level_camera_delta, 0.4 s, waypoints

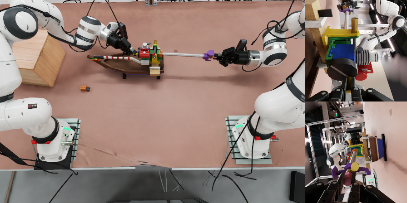R 352 866 619, -100 -2 5, -3 98 -20, 18. L -101 850 633, 80 -3 -60, -1 -100 3, 12. Camera 1027, 0 93 37, 100 0 0

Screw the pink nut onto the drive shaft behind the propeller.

R504499500501500500482 L500500500500500500488
